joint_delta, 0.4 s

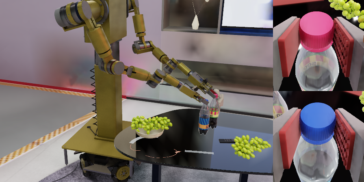R joints -74 109 -146 43 -59 -31 -102, 633 22 243, 76 34 -55, 41 -91 0, 29. L joints -103 -96 136 -59 49 30 -68, 683 146 244, 81 -22 -54, -26 -97 1, 29. Torso joints 130. Base. Camera 733 -1735 934, -28 90 -34, 96 30 0

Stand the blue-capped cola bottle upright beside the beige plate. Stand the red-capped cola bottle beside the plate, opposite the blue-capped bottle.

R496487485557565470442471 L498517522452449535534471 B500500500
